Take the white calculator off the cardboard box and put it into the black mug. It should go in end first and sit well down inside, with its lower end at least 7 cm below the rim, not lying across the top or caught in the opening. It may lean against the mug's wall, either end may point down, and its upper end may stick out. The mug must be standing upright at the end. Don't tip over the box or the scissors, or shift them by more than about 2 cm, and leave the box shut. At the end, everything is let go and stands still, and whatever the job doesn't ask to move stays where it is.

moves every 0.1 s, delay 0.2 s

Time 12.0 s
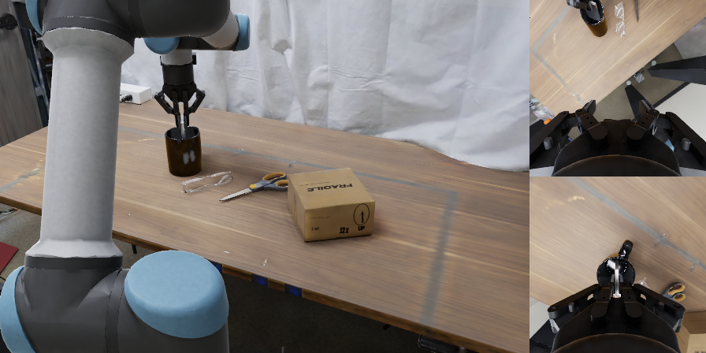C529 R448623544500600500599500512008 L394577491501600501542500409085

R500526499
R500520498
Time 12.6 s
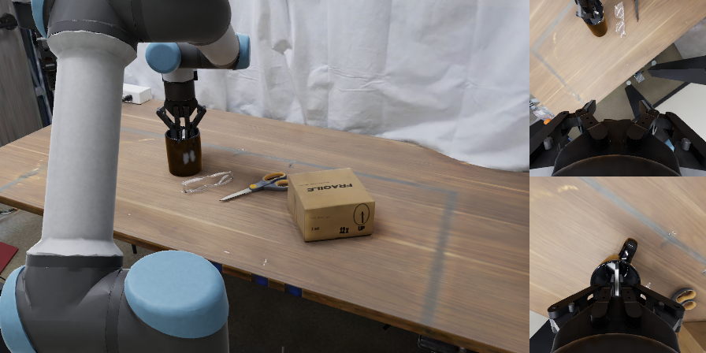C529 R448632544500600500599500512008 L394577491501600501542500409085

R500503499
R500503499
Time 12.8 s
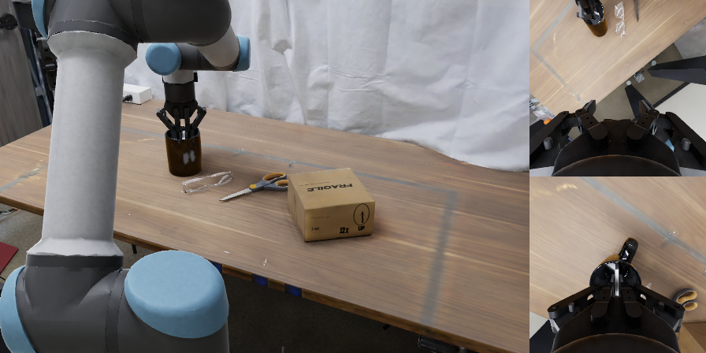C529 R448633544500600500599500512008 L394577491501600501542500409085

R500502499
R500502499
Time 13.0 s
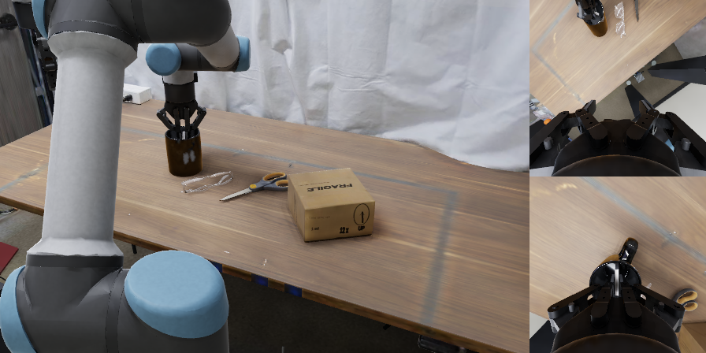C529 R448633544500600500599500512008 L394577491501600501542500409085

hold
hold
